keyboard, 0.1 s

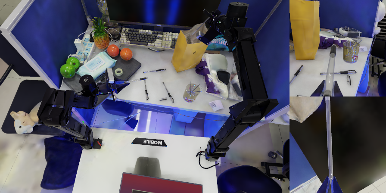R 304 497 676, -11 36 93, -85 -51 10, 2. L -81 716 461, 97 0 25, 25 -2 -97, 8. Camera 894, 1 88 47, 100 -1 0

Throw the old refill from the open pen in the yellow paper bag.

R> w3 x2 L> x8
